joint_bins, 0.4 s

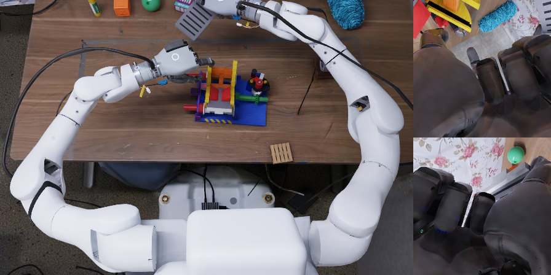R joints 8 -37 -59 -81 -61 30 3, 706 24 299, 65 11 -76, -44 -75 -48, 76, tips -67 -126 231, -67 -217 231, -25 -142 130, -7 -151 124, 12 -154 121. L joints 24 60 42 -99 43 -40 15, 514 47 236, 30 -49 -82, 53 -63 57, 36, tips -55 143 227, -55 188 228, -20 146 129, -1 148 123, 18 153 118. Camera -14 54 1279, 29 -1 -96, -2 -100 0

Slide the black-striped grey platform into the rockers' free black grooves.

157 131 112 138 107 174 116 88 128 128 128 128 128 128 128 128 128 128 128 128 128 128 128 128 128 128 128 128 128 128 102 128 128 128 128 128 128 128 128 128 128 128 128 128 128 128
